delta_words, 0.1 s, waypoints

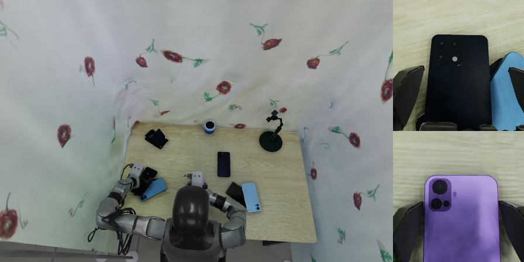R 22 1193 343, 5 83 55, 100 -1 -8, 71. L -242 1157 376, 39 75 54, 88 -14 -45, 81. Camera 1206, 1 87 48, 100 -1 0

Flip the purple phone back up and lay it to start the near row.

R left 2 up 1 near 1 tipaway 1 ccw 1 close 41 L left 6 tipleft 1 open 1
